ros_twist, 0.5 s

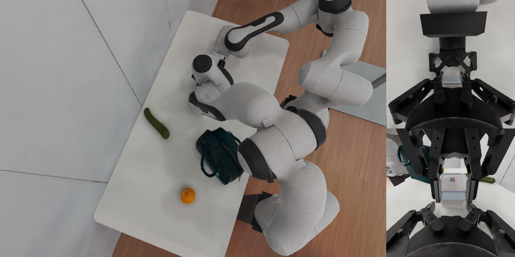R 458 -196 23, 2 94 -33, 100 -3 0, 85. L 462 -216 79, -1 -26 -96, -100 6 0, 43. Camera 339 310 1171, 10 -26 -96, -94 -34 0

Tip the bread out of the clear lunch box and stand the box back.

right_twist: {linear: {x: 0.001, y: 0.012, z: 0.000}, angular: {x: 0.00, y: 0.00, z: 0.00}}
right_gripper: {position: 0.085}
left_twist: {linear: {x: 0.000, y: 0.001, z: -0.001}, angular: {x: 0.00, y: 0.00, z: 0.00}}
left_gripper: {position: 0.003}
